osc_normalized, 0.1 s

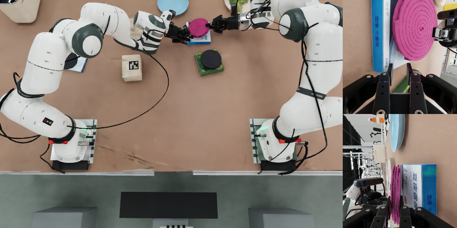R 631 -204 67, 4 97 -23, -3 -23 -97, 17. L 560 -98 51, 8 -82 -57, 6 -57 82, 28. Camera -230 13 1121, 29 0 -96, 0 -100 0

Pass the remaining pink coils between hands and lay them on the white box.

[0.000, 0.000, 0.000, 0.000, 0.000, 0.000, 1.00, 0.000, 0.000, 0.000, 0.000, 0.000, 0.000, 0.38]
